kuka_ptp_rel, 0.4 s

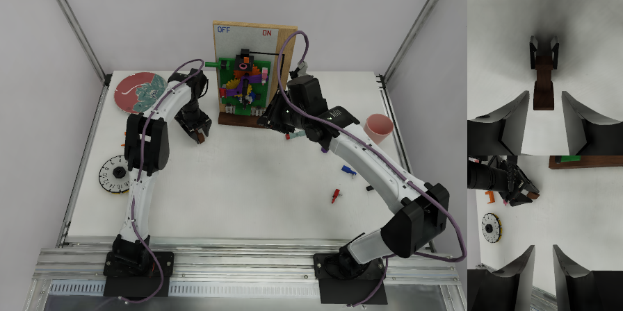R joints 32 86 81 -33 -2 44, 342 -56 260, 64 45 -62, 2 -82 -57, 24. L joints -17 140 123 -71 -3 -55, 437 154 33, 5 3 -100, 63 -78 1, 40. Camera -169 18 962, 49 2 -87, 1 -100 -1

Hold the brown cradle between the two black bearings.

R: GRIP(23.8)
L: PTP_REL {A1 -0.04, A2 0.06, A3 0.34, A4 -0.18, A5 -0.01, A6 -0.04}
L: GRIP(41.1)
